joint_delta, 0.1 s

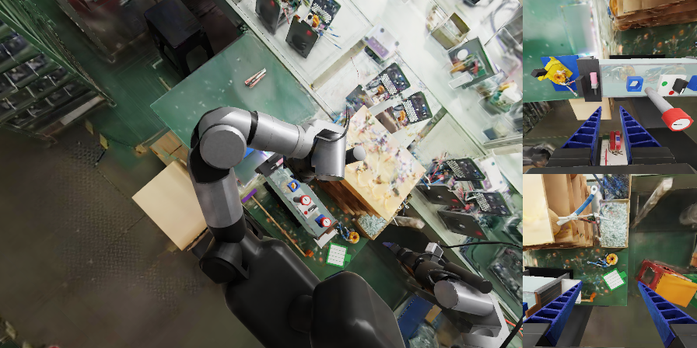R joints 29 -136 -34 -111 -119 54 -56, 384 -307 297, 24 4 -97, -1 -100 -4, 103. L joints 39 137 61 -117 125 78 43, 287 223 333, -4 0 -100, -7 -100 0, 35. Camera 75 312 1058, 18 -4 -98, 71 -68 16

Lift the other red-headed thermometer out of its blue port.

R543431464588416561465500 L522461476479451472525490
